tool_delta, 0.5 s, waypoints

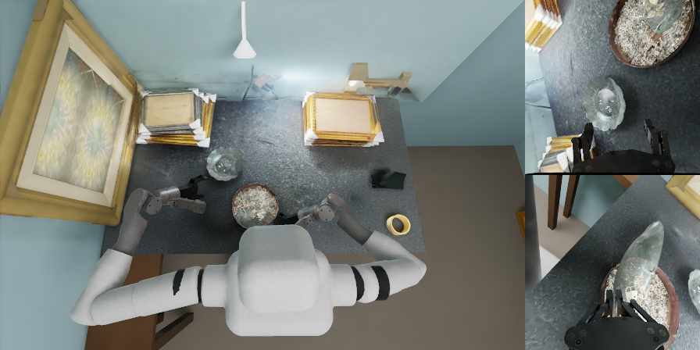R 36 1142 138, -80 57 -18, -48 -43 77, 4. L -249 1062 289, 55 74 39, -24 58 -78, 72. Camera 1259, 0 95 31, 100 1 0

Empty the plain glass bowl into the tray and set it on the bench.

R514529497486510534496 L500499499500500500500
